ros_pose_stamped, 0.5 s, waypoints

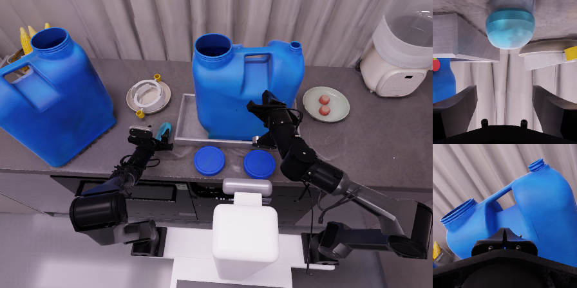R 309 -70 355, 97 22 -12, 13 -85 -50, 0. L 360 291 94, 94 -17 -29, 18 98 -1, 65. Camera -155 43 857, 52 3 -85, 4 -100 -1
right_pose: {position: {x: 0.3089, y: -0.0697, z: 0.3550}, orientation: {x: -0.741, y: 0.116, z: -0.616, w: 0.243}}
right_gripper: {position: 0.0000}
left_pose: {position: {x: 0.3600, y: 0.2910, z: 0.0943}, orientation: {x: 0.071, y: 0.799, z: -0.056, w: 0.594}}
left_gripper: {position: 0.0652}

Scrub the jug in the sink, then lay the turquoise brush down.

right_pose: {position: {x: 0.3089, y: -0.0697, z: 0.3551}, orientation: {x: -0.740, y: 0.116, z: -0.616, w: 0.243}}
left_pose: {position: {x: 0.3642, y: 0.2931, z: 0.1041}, orientation: {x: 0.066, y: 0.795, z: -0.056, w: 0.601}}
left_gripper: {position: 0.0657}
